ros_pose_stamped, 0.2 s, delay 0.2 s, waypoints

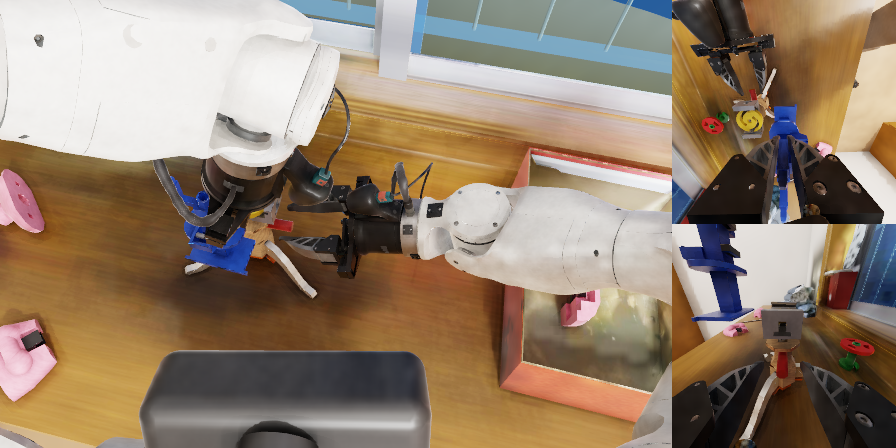R 414 43 105, 16 95 -26, 99 -17 -1, 49. L 345 100 260, 7 24 -97, -97 26 0, 10. Camera 0 -25 854, 49 2 -87, 2 -100 -1
right_pose: {position: {x: 0.4141, y: 0.0428, z: 0.1047}, orientation: {x: -0.608, y: -0.510, z: -0.462, w: 0.395}}
right_gripper: {position: 0.0493}
left_pose: {position: {x: 0.3454, y: 0.0996, z: 0.2602}, orientation: {x: -0.603, y: 0.788, z: 0.077, w: 0.101}}
left_gripper: {position: 0.0099}

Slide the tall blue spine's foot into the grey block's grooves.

right_pose: {position: {x: 0.4140, y: 0.0430, z: 0.1045}, orientation: {x: -0.609, y: -0.509, z: -0.462, w: 0.395}}
right_gripper: {position: 0.0498}
left_pose: {position: {x: 0.3535, y: 0.0933, z: 0.2649}, orientation: {x: -0.614, y: 0.779, z: 0.075, w: 0.104}}
left_gripper: {position: 0.0000}
